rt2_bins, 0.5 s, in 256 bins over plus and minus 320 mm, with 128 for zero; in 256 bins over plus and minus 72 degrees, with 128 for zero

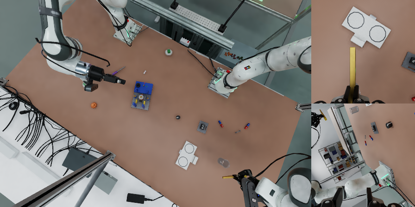R 478 -86 357, -30 91 -29, -31 -38 -87, 38. L 608 689 319, 6 -13 -99, -84 -54 2, 8. Camera 594 201 971, -16 -10 -98, -51 86 -1

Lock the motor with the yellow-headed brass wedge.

0 128 128 128 128 128 128 146 138 74 128 122 140 157 255
